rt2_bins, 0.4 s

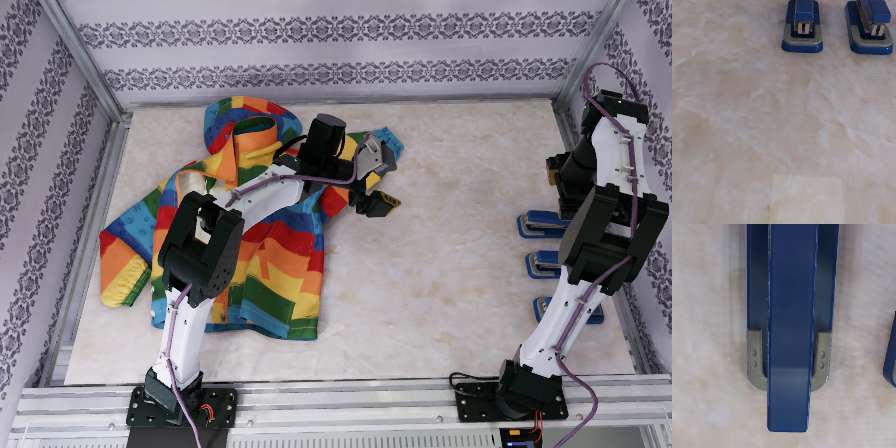R 376 -446 117, 0 0 -100, -100 0 0, 73. L 394 -105 148, 0 -92 -39, -100 -1 2, 84. Camera -150 8 953, 49 1 -87, -2 -100 -1

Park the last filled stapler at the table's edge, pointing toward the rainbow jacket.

0 128 128 130 128 127 128 59 128 128 128 128 128 128 30
